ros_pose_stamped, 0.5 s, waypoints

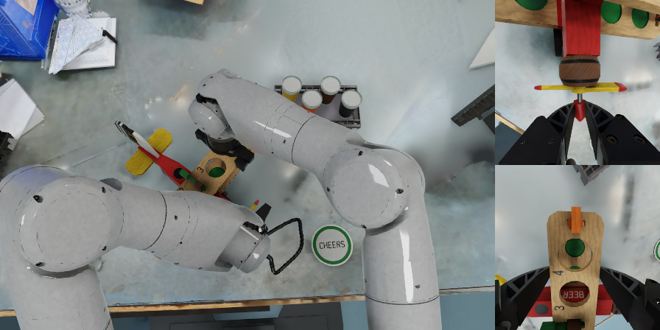R 466 44 139, -1 1 -100, -64 -77 0, 74. L 297 -14 94, 23 -12 -96, 73 -63 26, 20. Camera 120 6 1026, 34 -2 -94, -5 -100 0
right_pose: {position: {x: 0.4663, y: 0.0439, z: 0.1389}, orientation: {x: -0.940, y: 0.342, z: 0.003, w: 0.002}}
right_gripper: {position: 0.0739}
left_pose: {position: {x: 0.2973, y: -0.0135, z: 0.0940}, orientation: {x: 0.899, y: 0.417, z: 0.082, w: 0.104}}
left_gripper: {position: 0.0198}

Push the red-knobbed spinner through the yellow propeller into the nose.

right_pose: {position: {x: 0.4663, y: 0.0439, z: 0.1390}, orientation: {x: -0.940, y: 0.342, z: 0.004, w: 0.001}}
right_gripper: {position: 0.0331}
left_pose: {position: {x: 0.3014, y: -0.0094, z: 0.0940}, orientation: {x: 0.899, y: 0.417, z: 0.084, w: 0.104}}
left_gripper: {position: 0.0000}
